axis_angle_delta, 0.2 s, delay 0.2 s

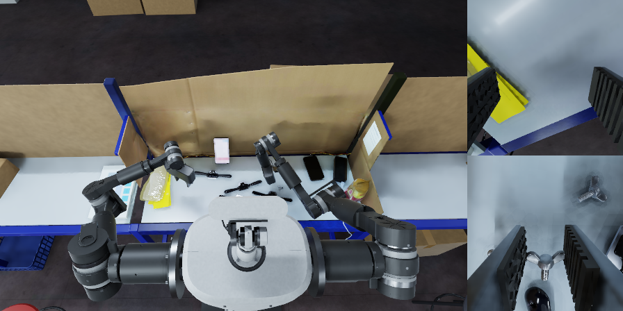R 519 -164 49, 0 -29 -96, -99 -14 5, 24. L 457 273 139, 0 0 -100, -50 -86 0, 60. Camera -171 21 1281, 56 1 -83, -1 -100 -2

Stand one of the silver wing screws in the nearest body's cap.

right position: -3.4 5.1 1.2; rotation: -0.32 -0.13 0.94 47.1; gripper: 2.2
left gripper: 6.0
